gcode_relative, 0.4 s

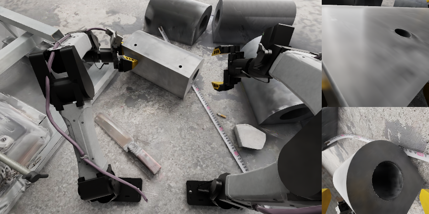R 417 -181 140, 54 50 -68, -74 -11 -67, 94. L 515 149 102, 25 -94 -23, -93 -30 21, 94. Camera 57 4 559, 42 3 -91, 4 -100 -2

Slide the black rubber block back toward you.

T1 G91 G1 X0.0 Y0.0 Z0.0 A0.0 B0.0 C0.0 S93.8
T2 G91 G1 X-15.6 Y-13.1 Z10.4 A-4.3 B7.1 C-0.8 S94.0
